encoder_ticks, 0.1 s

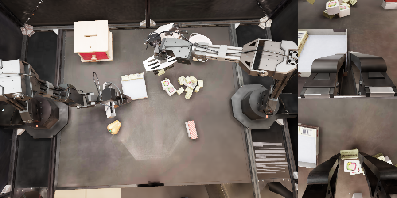R joints -21 22 -1 -1 67 48, 169 -51 74, 0 2 -100, 35 -94 -2, 31. L joints 10 14 66 4 -53 1, 54 95 28, 10 -90 -43, -99 -11 1, 1. Camera -146 15 917, 22 -1 -98, -4 -100 0
1804,2301,2042,2037,2806,2594,31,2159,2205,2799,2096,1443,2056,1

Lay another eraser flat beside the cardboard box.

1760,2378,1951,2109,2871,2527,19,2159,2205,2799,2096,1443,2056,0
